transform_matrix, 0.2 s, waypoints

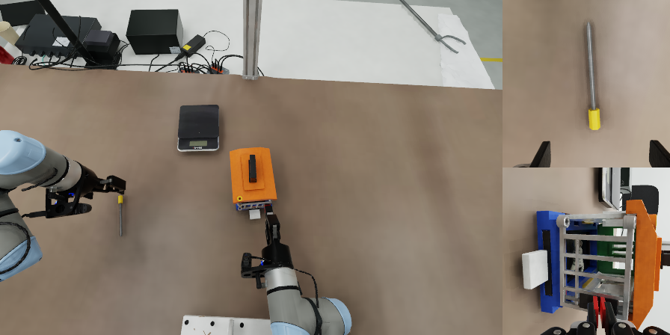R 395 -95 81, 94 12 -32, 32 4 95, 12. L 428 393 76, 4 1 -100, -20 98 0, 88. Camera 255 -28 725, 40 -1 -92, 4 -100 3
right matrix: -0.124 0.318 0.940 0.395 0.992 0.039 0.117 -0.095 0.001 0.947 -0.320 0.081; gripper: 0.012
left matrix: -0.979 -0.199 0.036 0.428 -0.199 0.980 0.010 0.393 -0.037 0.002 -0.999 0.076; gripper: 0.088

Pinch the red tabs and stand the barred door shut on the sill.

right matrix: -0.126 0.351 0.928 0.399 0.992 0.048 0.117 -0.096 -0.003 0.935 -0.354 0.082; gripper: 0.000
